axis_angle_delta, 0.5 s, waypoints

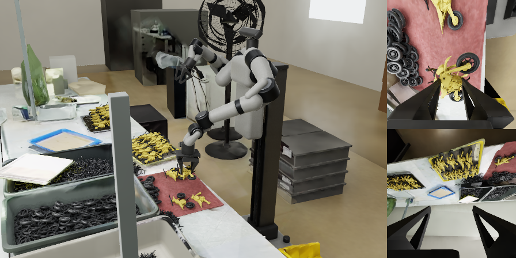R 283 -263 384, 59 -2 -81, 5 100 1, 89. L 430 271 102, 6 -4 -100, -99 13 -6, 43. Camera 932 1692 849, -33 -88 -34, -94 35 0

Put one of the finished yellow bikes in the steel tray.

right position: 0.0 0.2 -0.1
left position: 3.7 -20.2 2.6; rotation: -0.38 -0.26 0.89 8.6; gripper: 0.0
